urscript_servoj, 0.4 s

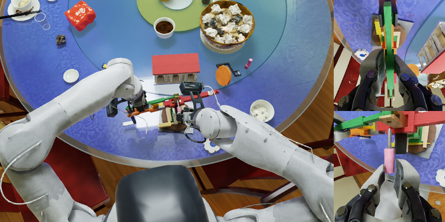R joints -109 59 128 -121 89 27 24, 386 -62 244, 42 42 -81, 17 -91 -38, 14. L joints -43 -67 40 -89 149 33 56, 439 74 210, 5 -20 -98, 98 19 1, 12. Camera 58 -22 1139, 36 1 -93, 1 -100 -1
servoj([-1.9039, 1.0258, 2.2374, -2.1154, 1.5471, 0.4780, 0.4246]) # right
rq_move(227) # right
servoj([-0.7460, -1.1692, 0.6901, -1.5587, 2.6088, 0.5788, 0.9804]) # left
rq_move(230) # left

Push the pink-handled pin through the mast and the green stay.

servoj([-1.9088, 1.0308, 2.2362, -2.1055, 1.5344, 0.4728, 0.4348]) # right
rq_move(255) # right
servoj([-0.7450, -1.1700, 0.6897, -1.5577, 2.6088, 0.5788, 0.9804]) # left
rq_move(255) # left
